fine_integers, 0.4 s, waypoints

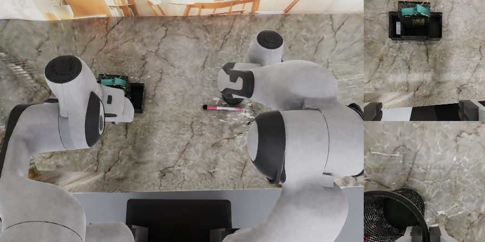R 542 -229 93, 0 0 -100, 0 -100 0, 7. L 329 221 292, -2 0 -100, -1 -100 0, 74. Camera 48 -7 1126, 32 1 -95, 3 -100 0
54157,-22874,9250,31386,60,5,682,32934,22126,29215,31413,-86,-255,7448

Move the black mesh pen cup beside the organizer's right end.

53750,-20810,11470,31388,86,4,0,32934,22126,29215,31413,-85,-264,7796
